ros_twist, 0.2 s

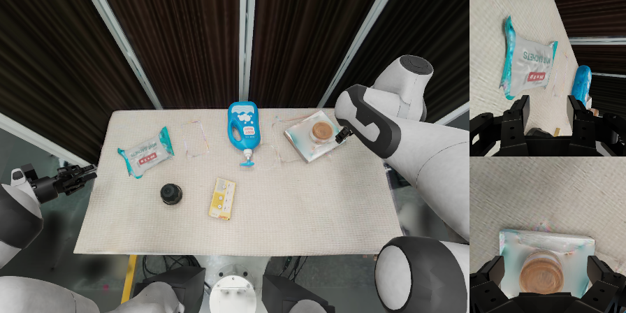R 613 -341 188, 0 0 -100, -66 75 0, 85. L 393 530 146, 64 -61 -47, 34 -33 88, 40. Camera 205 12 908, 37 4 -93, 10 -99 0

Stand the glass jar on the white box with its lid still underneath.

finished: true
